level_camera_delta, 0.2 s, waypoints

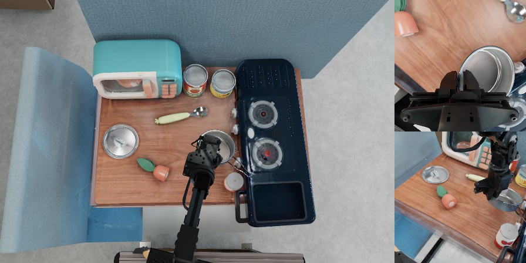R 72 815 153, 6 100 8, 60 -10 79, 8. Camera 911, 6 96 26, 100 -6 0

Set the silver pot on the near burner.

R529496503501519499492
